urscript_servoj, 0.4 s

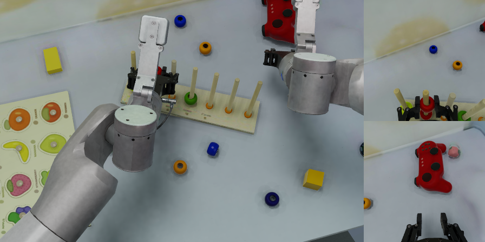R joints 85 46 -115 -97 128 -8 -58, 542 -287 75, 63 -24 -74, -36 -93 0, 33. L joints -43 17 59 -84 -65 39 39, 571 -32 80, 74 -29 -61, -40 -92 -5, 25. Camera 131 44 842, 39 -12 -91, -28 -96 0
servoj([1.4849, 0.8051, -2.0016, -1.6927, 2.2391, -0.1316, -1.0083]) # right
rq_move(135) # right
servoj([-0.7481, 0.2921, 1.0282, -1.4683, -1.1299, 0.6722, 0.6834]) # left
rq_move(165) # left

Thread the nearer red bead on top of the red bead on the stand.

rq_move(137) # right
servoj([-0.7344, 0.2971, 1.0430, -1.4505, -1.1122, 0.6450, 0.6667]) # left
rq_move(186) # left
